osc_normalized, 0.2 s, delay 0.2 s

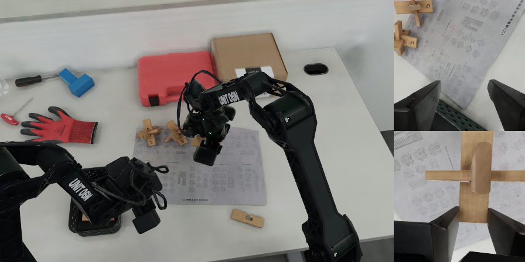R 377 -132 114, 10 -11 -99, 88 -45 14, 28. L 245 82 131, 53 -24 -82, -82 -40 -41, 46. Camera -136 -28 949, 56 -5 -83, -9 -100 0

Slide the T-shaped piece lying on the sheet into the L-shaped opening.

[0.063, -0.004, -0.010, -0.111, -0.085, 0.094, 1.00, -0.012, 0.160, -0.033, 0.112, 0.116, -0.065, -0.16]
